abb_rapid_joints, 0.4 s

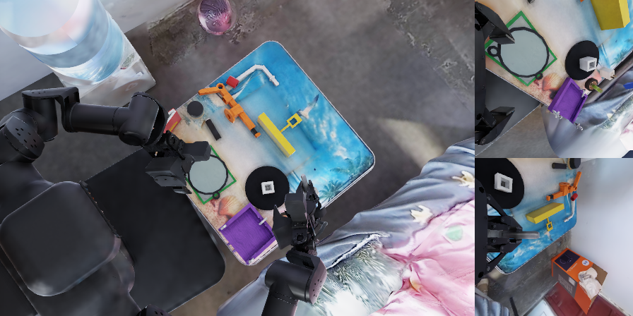R joints -14 -54 38 -101 -20 19 21, 513 -217 194, 61 52 -60, 78 -52 35, 14. L joints -6 32 -39 -117 50 72 -1, 274 12 94, 7 -58 -81, -72 -59 36, 105. Camera 313 -153 1497, 7 9 -99, 78 -62 0
T_ROB_R: MoveAbsJ [-14.0,-53.8,37.5,-100.7,-19.5,19.0,21.1], vmax, fine, tool0;
T_ROB_R: g_MoveTo 13.6;
T_ROB_L: MoveAbsJ [-5.8,31.9,-38.8,-116.6,50.3,72.0,-0.5], vmax, fine, tool0;
T_ROB_L: g_MoveTo 104.6;

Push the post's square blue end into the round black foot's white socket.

T_ROB_R: MoveAbsJ [-9.5,-54.7,34.7,-101.3,-23.1,14.0,18.7], vmax, fine, tool0;
T_ROB_R: g_MoveTo 0.0;
T_ROB_L: MoveAbsJ [-12.3,29.6,-45.2,-109.3,46.8,69.5,-7.7], vmax, fine, tool0;
